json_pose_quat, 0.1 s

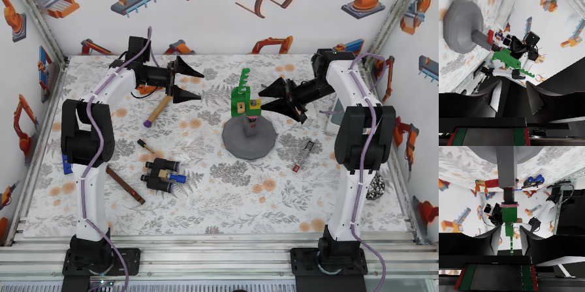R 404 -140 192, -5 82 -57, -100 -3 5, 45. L 444 51 211, 1 -98 -20, 52 -17 84, 59. Camera -177 -3 948, 50 -1 -87, 0 -100 1
{"right": {"position": [0.404, -0.140, 0.192], "rotation": [0.307, -0.627, 0.625, 0.349], "gripper": 0.045}, "left": {"position": [0.444, 0.051, 0.211], "rotation": [0.611, 0.745, 0.210, -0.166], "gripper": 0.059}}

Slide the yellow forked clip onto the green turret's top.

{"right": {"position": [0.398, -0.144, 0.205], "rotation": [0.310, -0.686, 0.597, 0.276], "gripper": 0.039}, "left": {"gripper": 0.060}}
